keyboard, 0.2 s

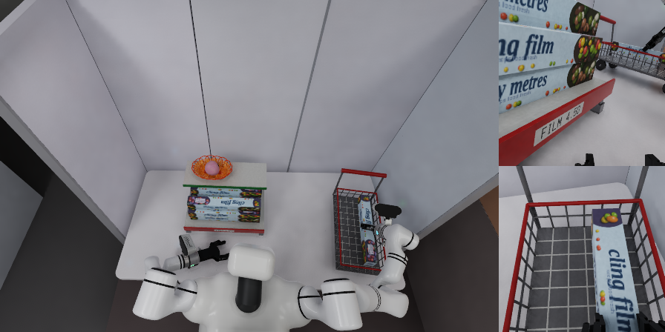R 562 1189 513, 6 87 49, 99 1 -14, 37. L -70 1292 441, 86 33 38, 46 -19 -87, 62. Camera 1329, 2 82 57, 100 -3 0

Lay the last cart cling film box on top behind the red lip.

R> a13 r46 w1 q3 x10
